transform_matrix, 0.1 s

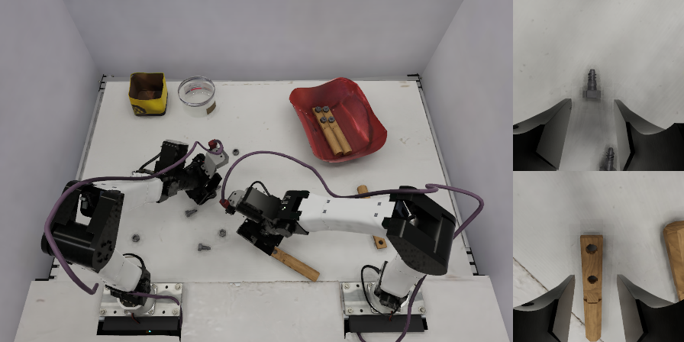R 138 -17 61, 17 28 -94, 85 -52 0, 46. L 305 152 41, 39 -57 -72, -81 -58 1, 48. Camera -164 18 978, 49 0 -87, -1 -100 0
right matrix: 0.490 0.854 0.174 0.138 0.806 -0.520 0.281 -0.017 0.331 0.003 -0.944 0.061; gripper: 0.046
left matrix: 0.425 -0.815 0.394 0.305 -0.585 -0.580 -0.567 0.152 0.690 0.010 -0.723 0.041; gripper: 0.048

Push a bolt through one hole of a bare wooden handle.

right matrix: 0.490 0.854 0.174 0.138 0.806 -0.521 0.281 -0.017 0.331 0.003 -0.944 0.061
left matrix: 0.418 -0.817 0.397 0.308 -0.586 -0.576 -0.570 0.151 0.694 0.006 -0.720 0.037
